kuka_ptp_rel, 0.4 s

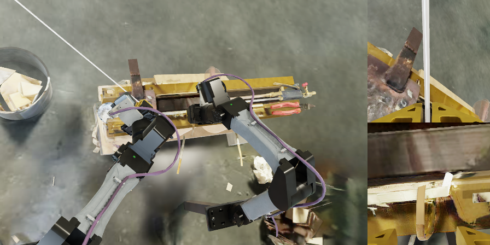R joints 16 106 70 -44 4 18, 358 -205 51, 20 -2 -98, -3 -100 1, 38. L joints -47 100 64 -2 -30 -73, 381 14 158, 83 -15 -53, 29 -69 66, 2. Camera 170 189 973, 17 -34 -93, -15 -94 32

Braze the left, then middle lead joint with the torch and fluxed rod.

R: PTP_REL {A1 -7.15, A2 -0.48, A3 0.15, A4 -0.25, A5 3.50, A6 6.21}
R: GRIP(39.4)
L: GRIP(0.0)
